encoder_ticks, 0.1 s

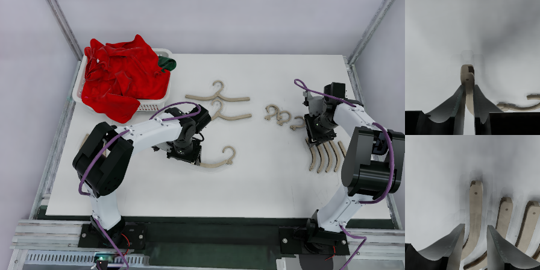R joints -8 101 65 -40 -5 -20, 329 -350 32, 24 5 -97, 22 -98 0, 24. L joints -41 105 71 -54 -1 -116, 243 60 36, 1 0 -100, 97 -25 1, 11. Camera -156 15 947, 48 2 -87, 3 -100 -1
1960,3192,2791,1591,1993,1821,24,1587,3240,2851,1429,2042,727,11

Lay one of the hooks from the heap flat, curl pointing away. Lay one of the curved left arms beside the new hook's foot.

1960,3199,2770,1612,1994,1822,24,1588,3246,2837,1435,2043,719,0
